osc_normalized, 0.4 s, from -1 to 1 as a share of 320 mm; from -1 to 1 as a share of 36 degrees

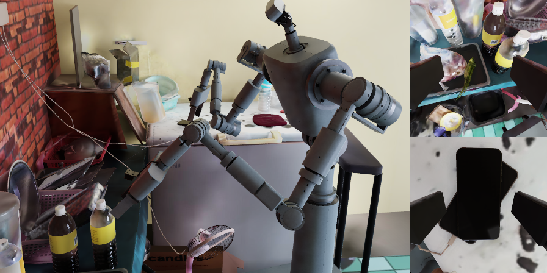R 254 -825 207, 23 -19 -95, -62 -78 1, 88. L 767 252 315, 61 -28 -74, -42 -91 0, 88. Base. Head -29 49. Camera 868 1394 930, -27 -90 -34, -96 29 0

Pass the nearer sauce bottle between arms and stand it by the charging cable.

[0.000, 0.000, 0.000, 0.000, 0.000, 0.000, -0.99, 0.070, -0.222, -0.051, -0.140, -0.255, -0.226, -0.99, 0.000, 0.000, 0.000, 0.000, 0.000]
